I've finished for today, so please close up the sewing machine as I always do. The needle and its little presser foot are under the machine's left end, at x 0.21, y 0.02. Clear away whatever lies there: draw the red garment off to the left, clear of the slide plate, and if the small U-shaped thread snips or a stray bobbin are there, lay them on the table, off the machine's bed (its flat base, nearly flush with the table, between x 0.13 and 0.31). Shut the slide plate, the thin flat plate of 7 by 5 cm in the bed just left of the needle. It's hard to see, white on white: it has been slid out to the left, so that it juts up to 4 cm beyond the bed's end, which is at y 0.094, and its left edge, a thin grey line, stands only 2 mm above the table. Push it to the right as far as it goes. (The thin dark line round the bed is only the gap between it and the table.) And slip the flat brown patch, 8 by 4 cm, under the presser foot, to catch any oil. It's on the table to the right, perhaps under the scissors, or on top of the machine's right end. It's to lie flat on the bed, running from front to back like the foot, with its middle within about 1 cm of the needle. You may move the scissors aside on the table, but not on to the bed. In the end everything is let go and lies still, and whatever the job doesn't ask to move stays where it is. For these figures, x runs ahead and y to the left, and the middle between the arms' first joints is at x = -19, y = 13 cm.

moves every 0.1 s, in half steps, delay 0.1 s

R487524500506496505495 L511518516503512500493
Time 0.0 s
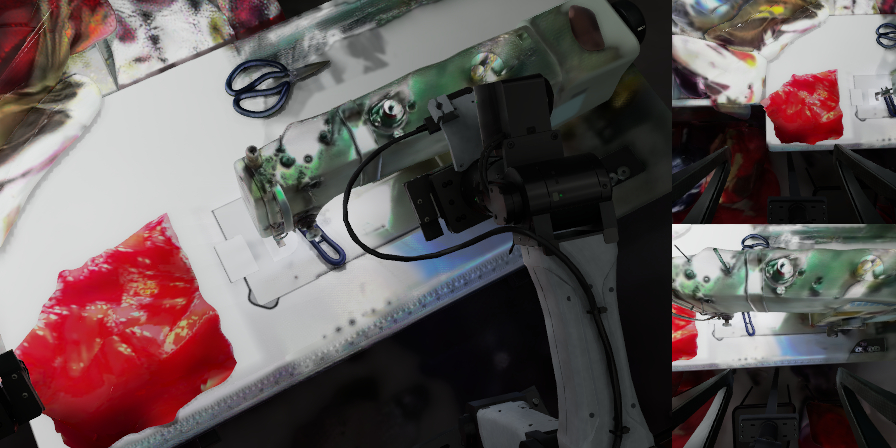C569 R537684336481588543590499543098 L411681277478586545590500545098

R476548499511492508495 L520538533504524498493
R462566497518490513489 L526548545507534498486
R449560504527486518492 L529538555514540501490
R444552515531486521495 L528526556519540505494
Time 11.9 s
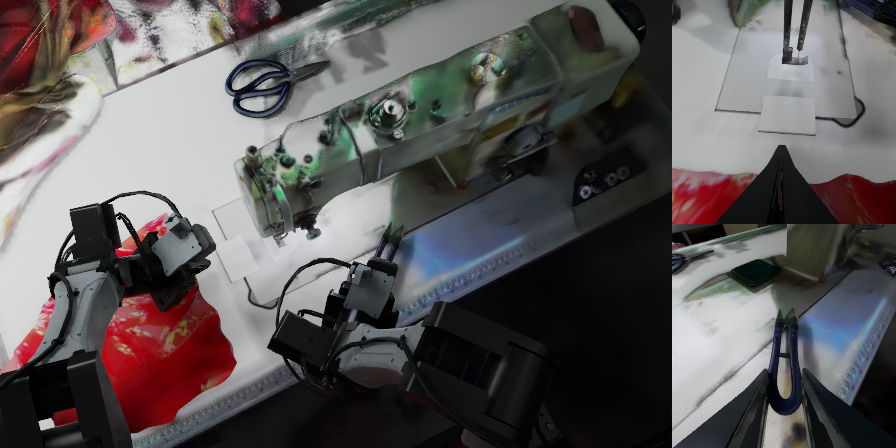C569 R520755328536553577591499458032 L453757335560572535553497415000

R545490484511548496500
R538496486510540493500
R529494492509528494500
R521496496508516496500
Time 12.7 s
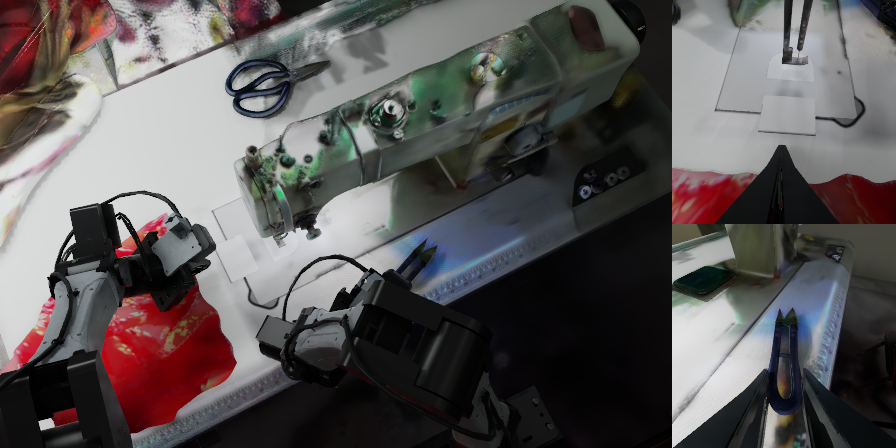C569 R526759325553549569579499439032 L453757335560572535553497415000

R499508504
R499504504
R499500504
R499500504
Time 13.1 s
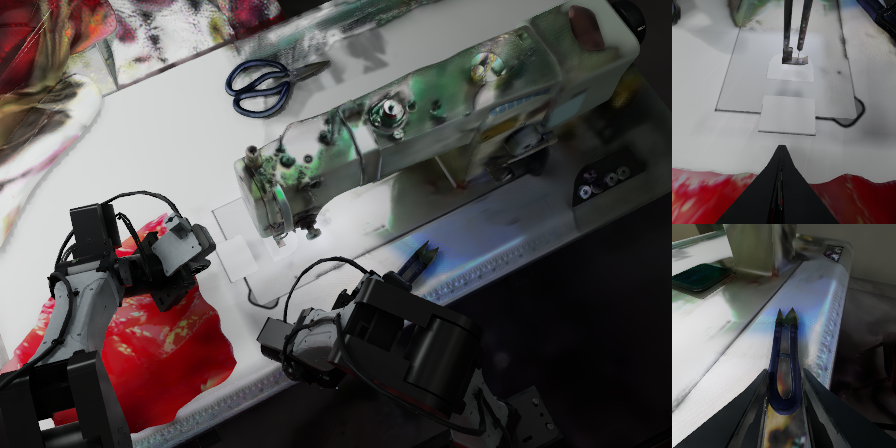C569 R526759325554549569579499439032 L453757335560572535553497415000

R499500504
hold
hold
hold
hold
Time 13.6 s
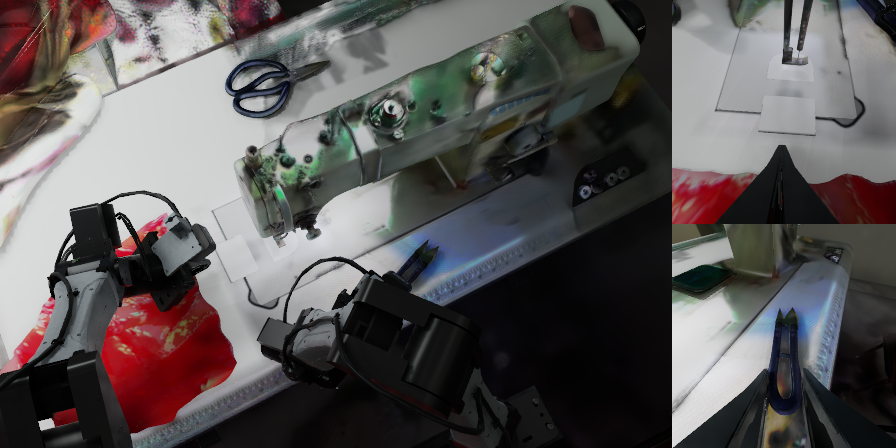C569 R526759325554548570580498440032 L453757335559572535553497415000

hold
hold
R497500500499500502522 L508514499
R498500499499500502522 L517528498
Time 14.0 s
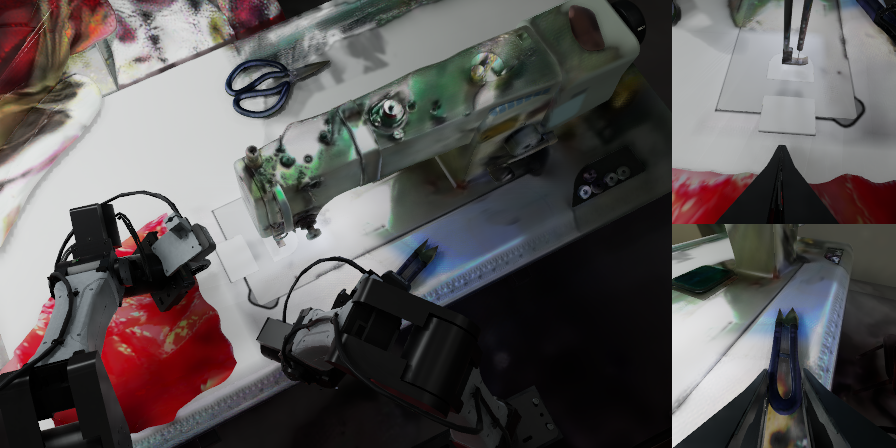C569 R525759326553548570580499440046 L454757335559572536553499415000

R498500499500500500515 L515538496
L514546491
R498480496 L510548493
R498460493 L510552493494498498500
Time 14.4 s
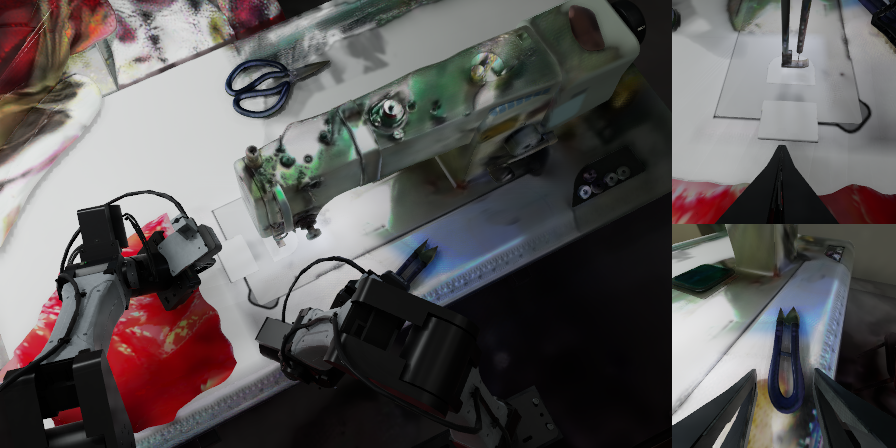C569 R525759326553548570579499439054 L455758336559571538553502415000

R499442492 L522550497491498498500
R502428491 L536550499490498497500
R510426497 L542550501487498498500
R516434499 L537550501487498498500
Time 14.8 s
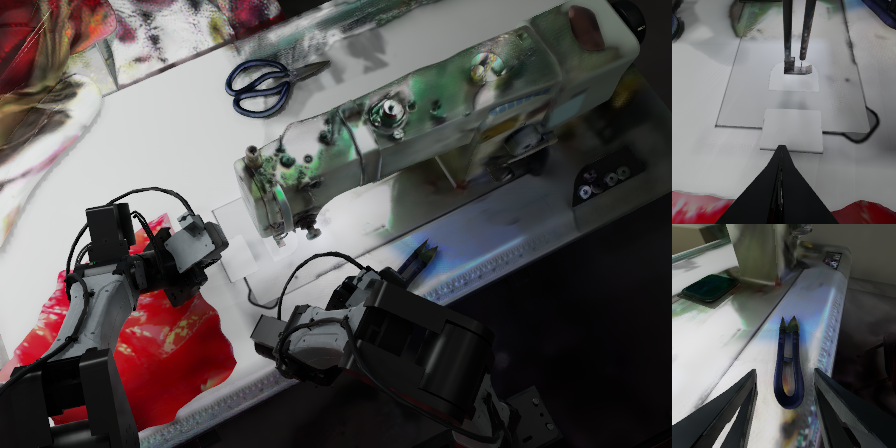C569 R524752326553548570579501439054 L459758338559571539552503415000

R519444502 L526548499487496498500
R516456502498500493500 L516544499488496499500
R515462504498498493500 L512540501490496497500
R512464504498498493500 L512540501491498498500
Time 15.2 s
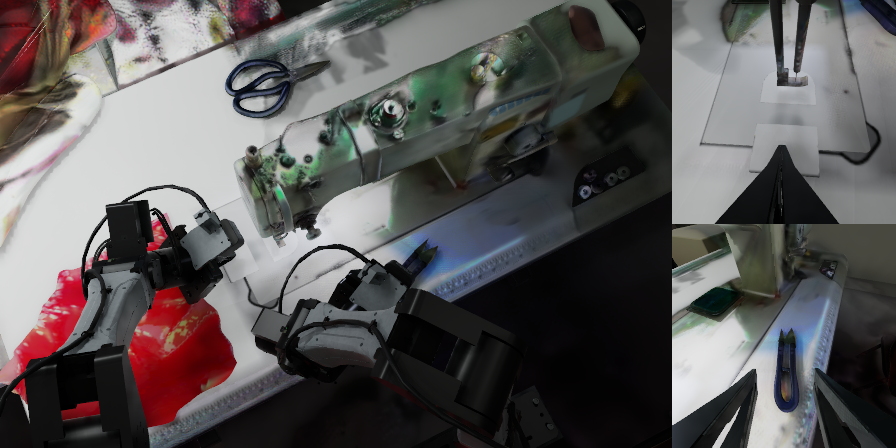C569 R525746326553549569579501438054 L463759339559571538553502415000

R512464504 L514540501491498498500
R511464506 L516540499491498498500
R509466504 L514540501490498500500
R509466504 L514540501490498500500
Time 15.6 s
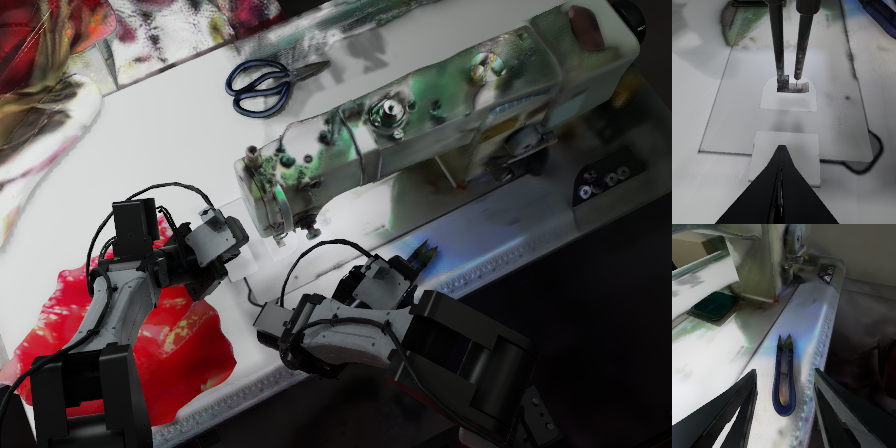C569 R526743326554549569579500438054 L465759340559571538553502415000

R509470504 L510540500490498500500
R508474503 L505540496490498497500
R505480504 L502542494490498497500
R503482502 L502542494491498498500
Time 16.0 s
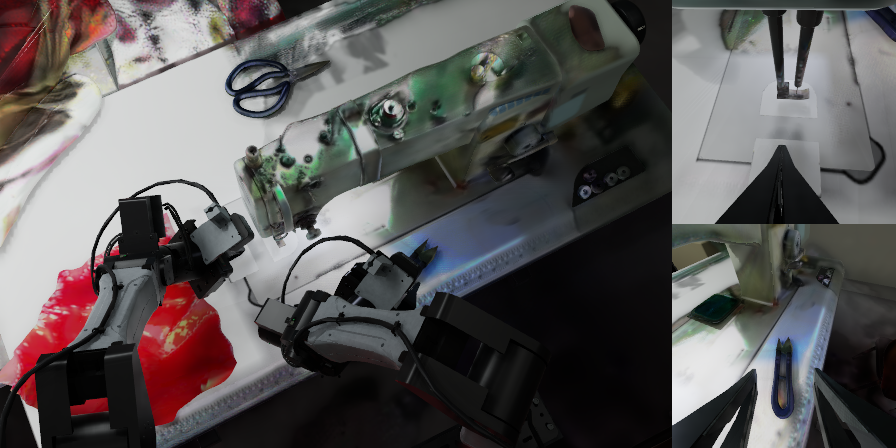C569 R527742326554549569579500438054 L466759341559571538553502415000

R502482504 L503540492491498498500
R502482504 L500540493491498498500
R502484504 L502536491491500498500
R503488502 L500530490492500501500
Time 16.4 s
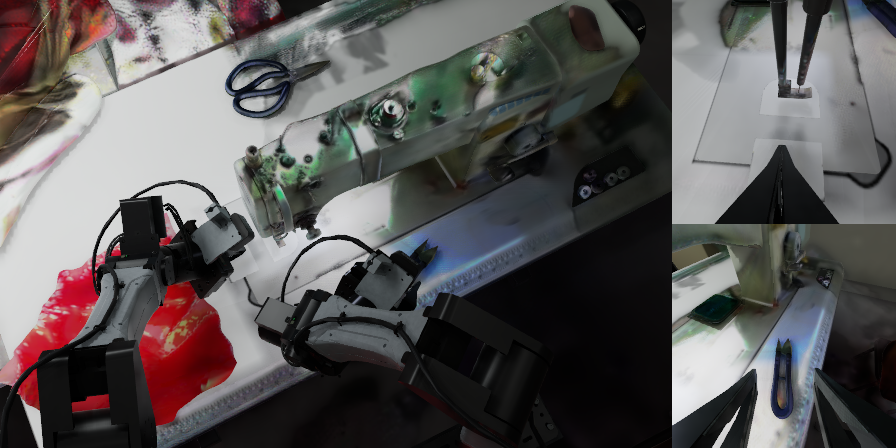C569 R527740326554549569579499439054 L466760342560570539553501415000

R503492502 L500530487490500500500
R502496501 L498530486490498503500
L496530485490498503500
L498528483489498504500
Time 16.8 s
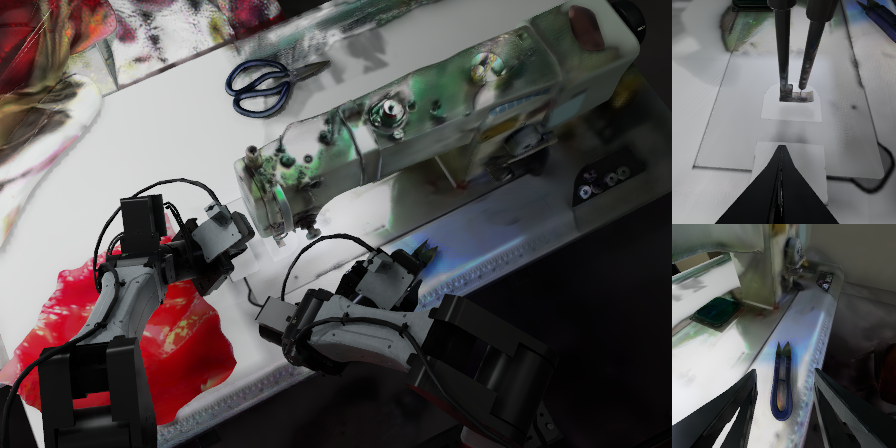C569 R527739327554548569579499439054 L467760342561569539553501415000

L496528482489498504500
L496528482489498504500
L496508485489498504500
L496488485489498504500
L490476483489498504500
L483462482492498504500
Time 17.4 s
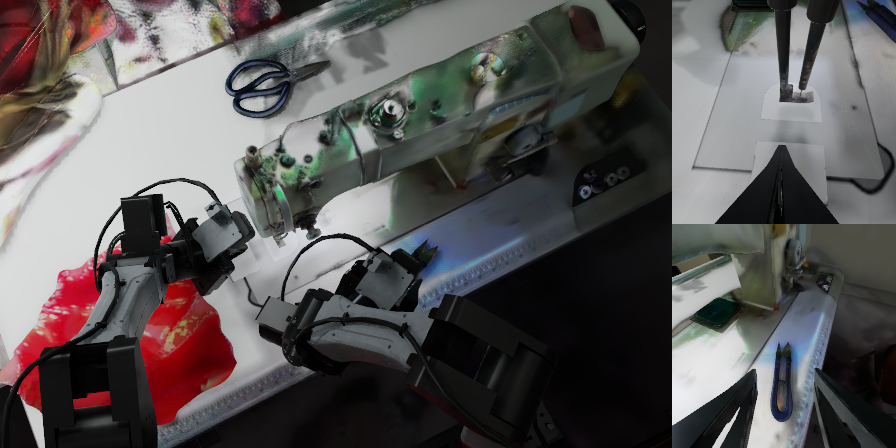C569 R527739327554548569580499439054 L467760342560571537553500415000

L469464474493498502500
L460464467
L453464467
L459466469
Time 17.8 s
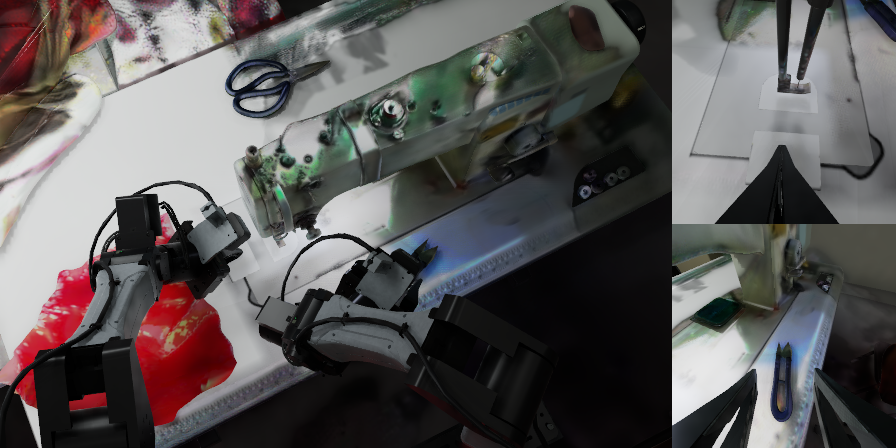C569 R527739327554548569580499439054 L463760339560572535554496416000

L468470473
L475472476503504502500
L477472480504504501500
L476474479
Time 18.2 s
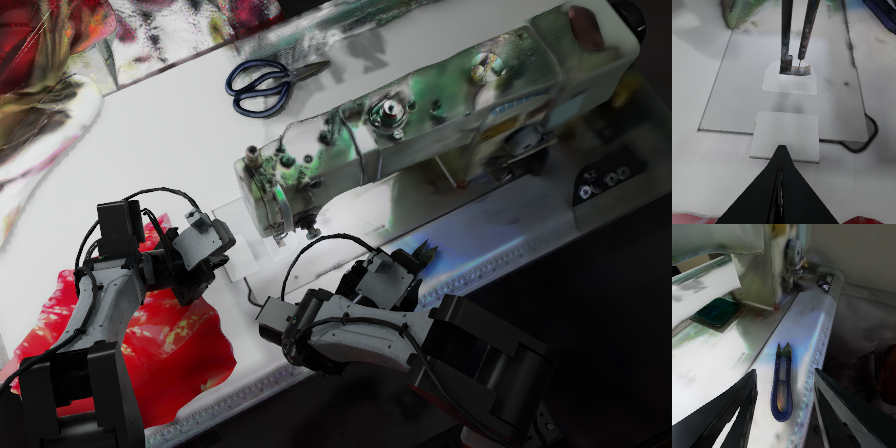C569 R527739327554548569580499439054 L459760337560572535554497416000

L476476479
L477476480
L480474483
L484474485
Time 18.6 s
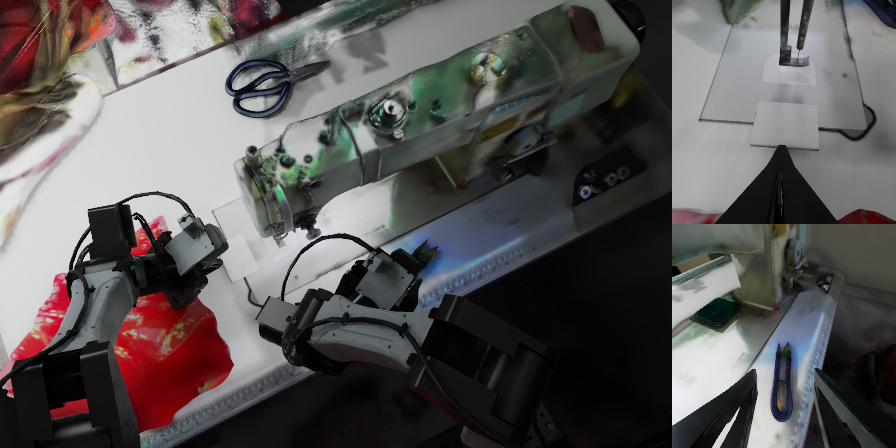C569 R527739327554548569580499439054 L457761336561571535553497415000

L485474486
L487474488
L487474488
L487474488
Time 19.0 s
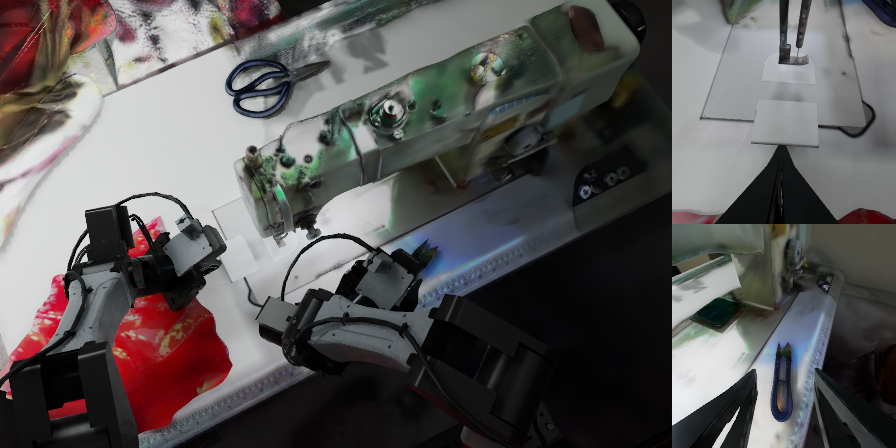C569 R527739327554548569580499439054 L457761336561571535553497415000

L490476490
L497476498
L504478505507502500500
L506480509507502500500
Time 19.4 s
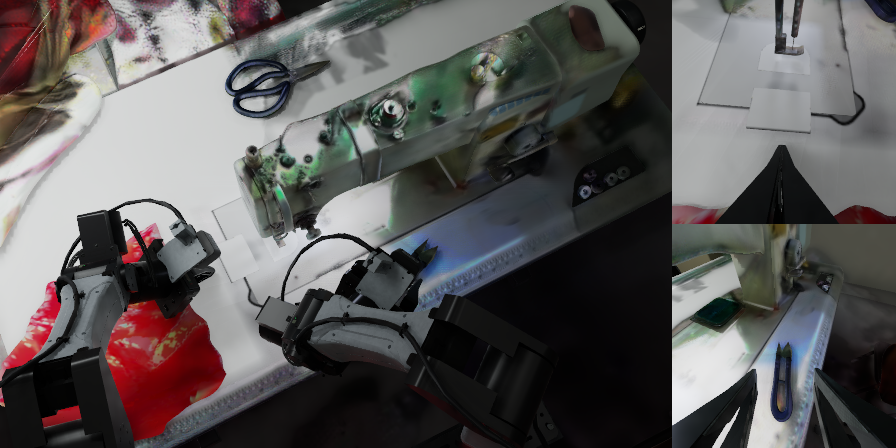C569 R527739327554548569580499439054 L455759333559573534554495416000

L506486509507502500500
L507492508
L505496506
L504496508
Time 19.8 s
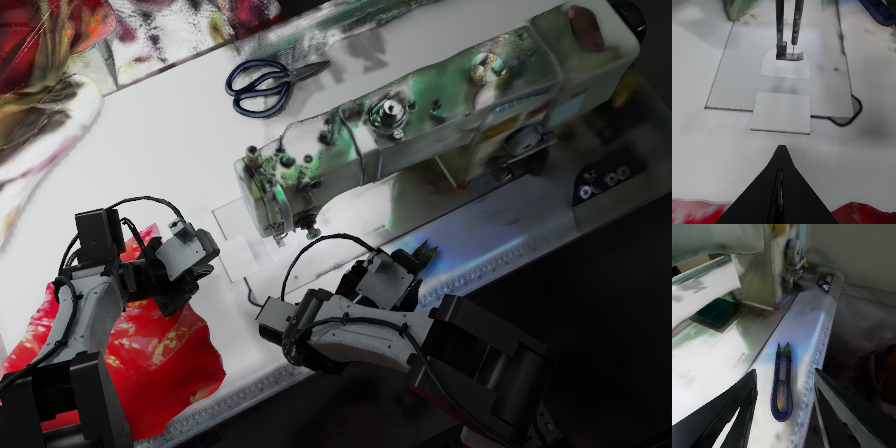C569 R527739327554548569579499439054 L454758333559573535554497416000

L502498507
L502498504
L502498504
hold
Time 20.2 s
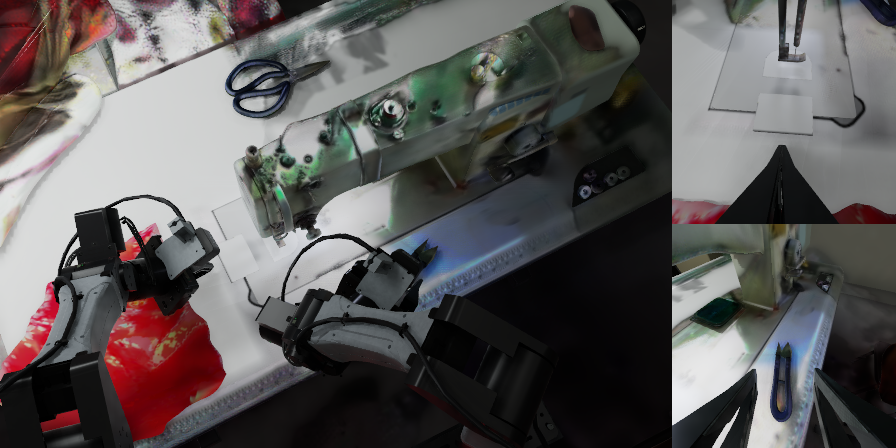C569 R527739327554548569579499439054 L454758334559573536554498416000

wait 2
L503508500
L504518498
L502526497
L504534495
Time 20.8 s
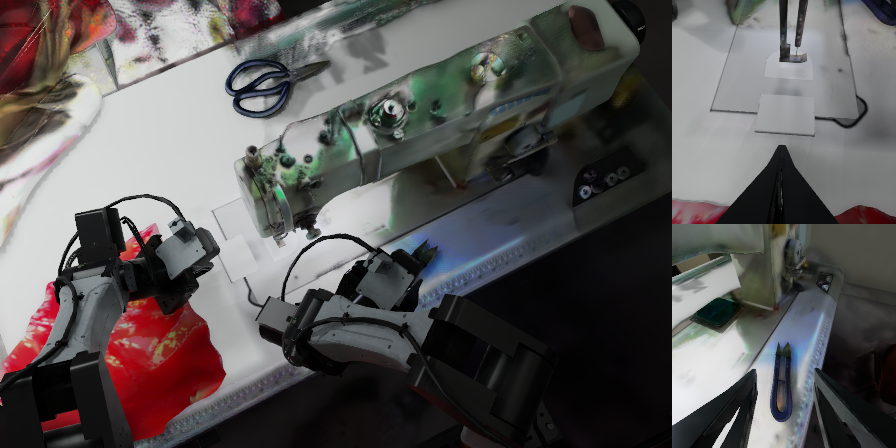C569 R527739327554548569579499439054 L454759334559572536553499415000

L504538495
L504544495
L505542494494500498500
L503538492492500497500
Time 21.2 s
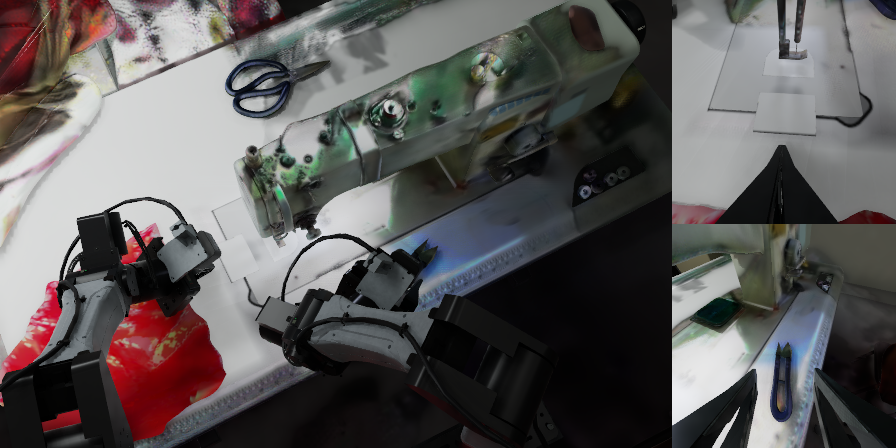C569 R527739327554548569579499439054 L454760334558572538553502415000

L511536496492500497500
L518534499492500497500
L526536502491500496500
L528536503490498497500
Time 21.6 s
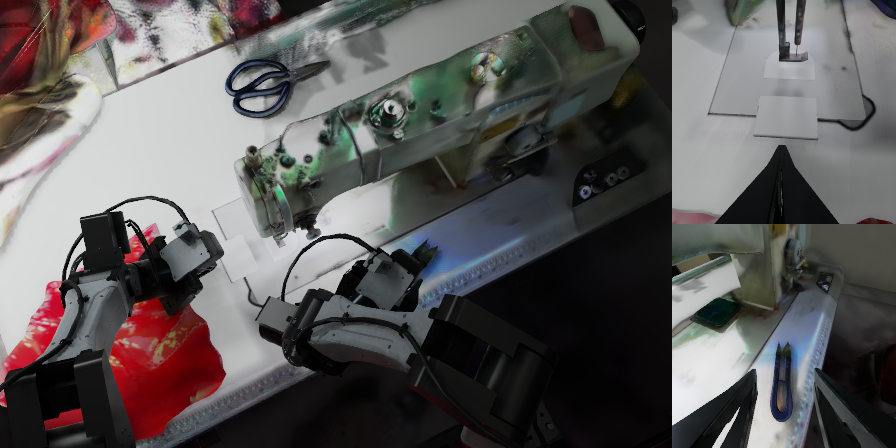C569 R527739327554548569579499439054 L457760335559571538552503415000

L525536504490496497500
L521534509490496497500
L518534509491496498500
L517534510490496500500
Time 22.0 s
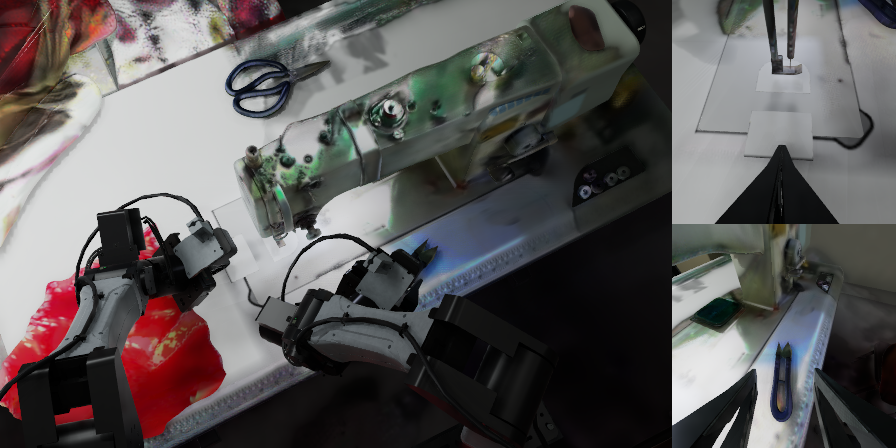C569 R527739327554548569579499439054 L461760336560571537552501414000

L511532508492496501500
L510534510492496501500
L507534510492494501500
L506532512492494501500
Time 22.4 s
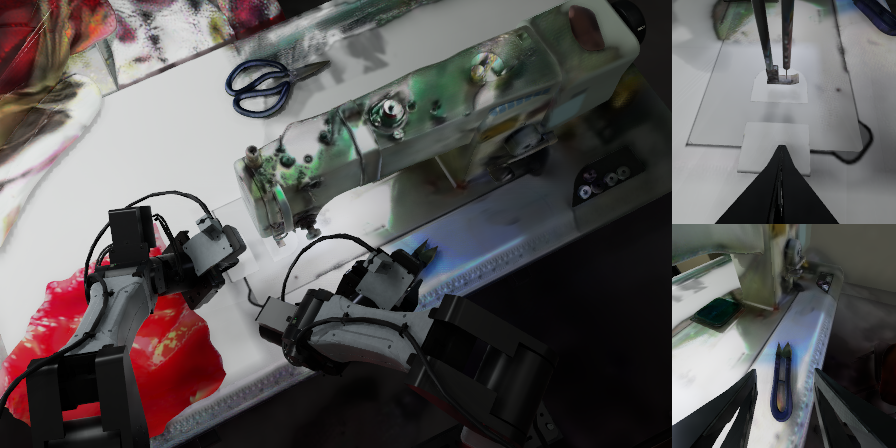C569 R527739327554548569579499439054 L464760337561570537552500414000

L509532512493494502500
L509534512492496504500
L509534512492496504500
L502534511493496502500
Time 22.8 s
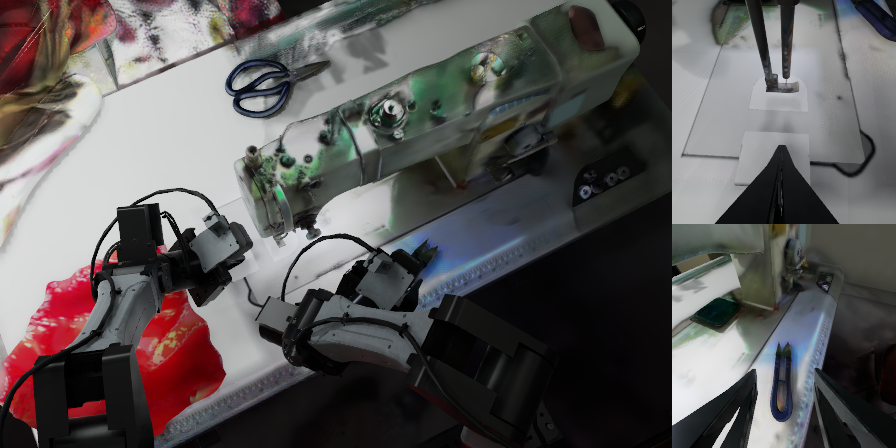C569 R527739327554548569579499439054 L467760338561570537552500414000

L497534508493494502500
L494534505493494502500
L492534504492496504500
L493534502490496503500
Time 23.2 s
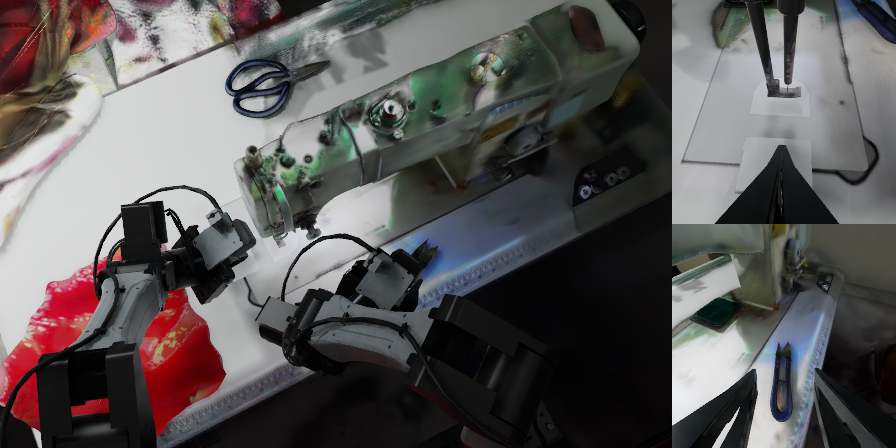C569 R527739327554548569579499439054 L467760339561570537552501415000

L493534502490496503500
L494534498490496503500
L494532491490496503500
L494532488492496504500
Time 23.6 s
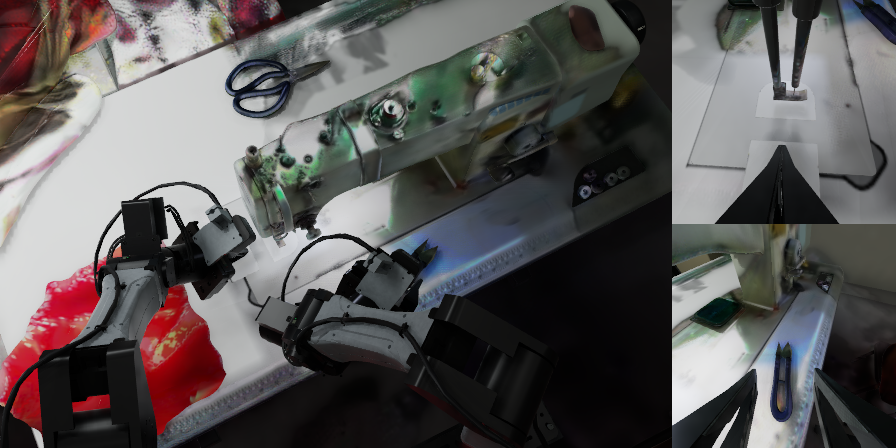C569 R527739327554548569579499439054 L467760341561569538552500415000

L494530488492498504500
L495530486492498504500
L495530486490498503500
L495530486490498503500
L492516487490498503500
L491502486489498504500
L488490486490498503500
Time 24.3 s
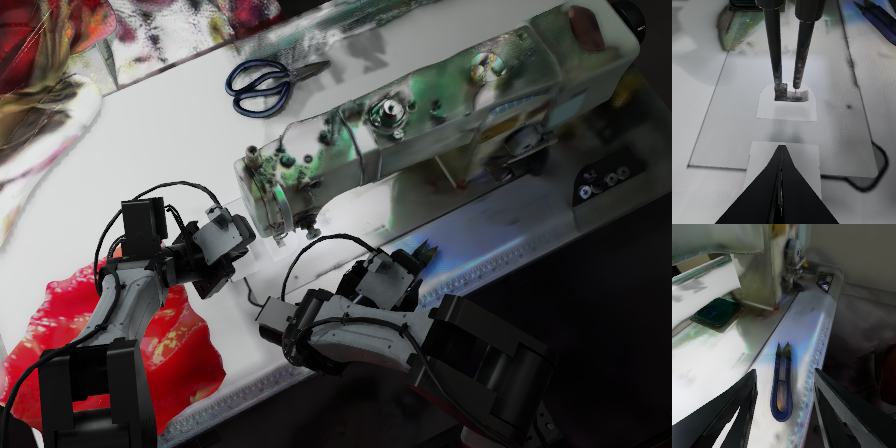C569 R527739327554548569579499439054 L467760341561570538553500415000

L485480484492498504500
L477480477496500499500
L468478473498500496500
L456478469502500494500
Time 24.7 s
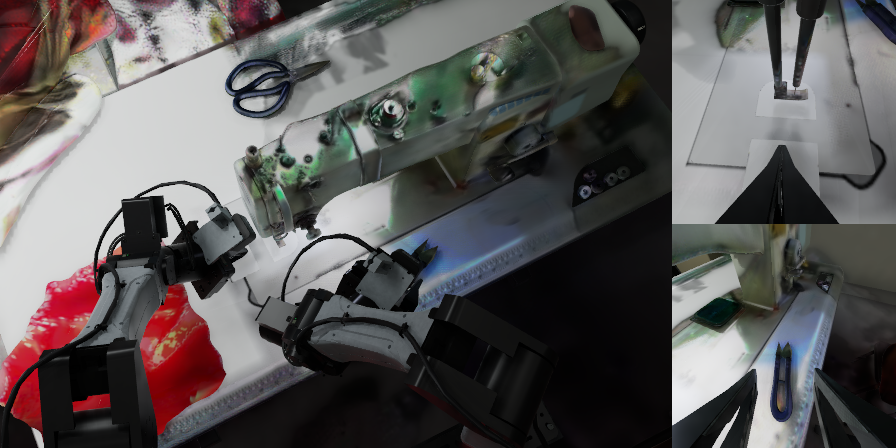C569 R527739327554548569579499439054 L466760340561571537553499415000

L452480464504500491500
L456482462506502489500
L461484465507502490500
L472492471506502492500
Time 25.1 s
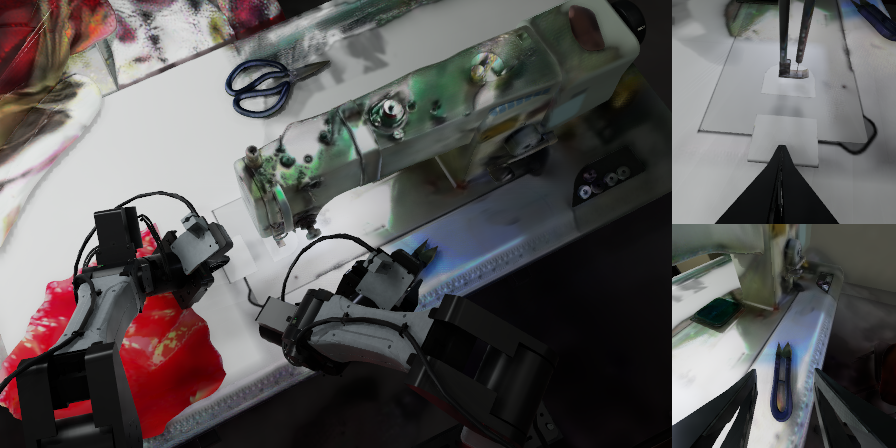C569 R527739327554548569579499439054 L459760337564567539554497416000

L478498473504502495500
L487504480504504498500
L489512482
L490518480
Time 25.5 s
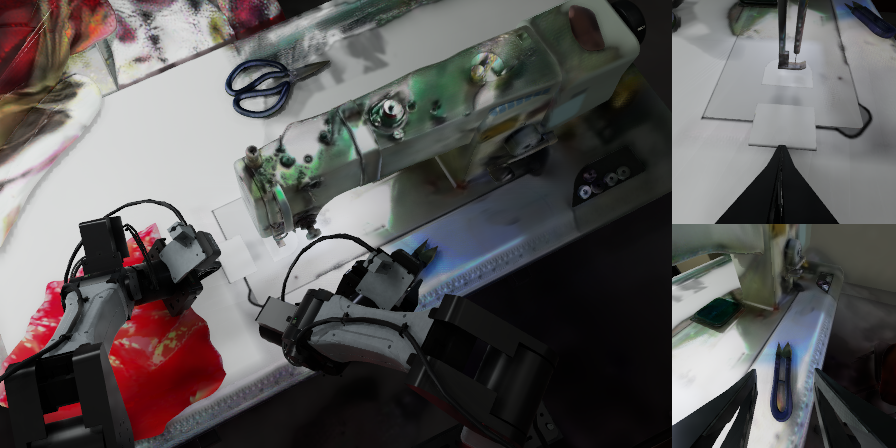C569 R527739327554548569579499439054 L457761335565564540553498415000

L490524480
L489528479
L489534479
L490540477493498502500
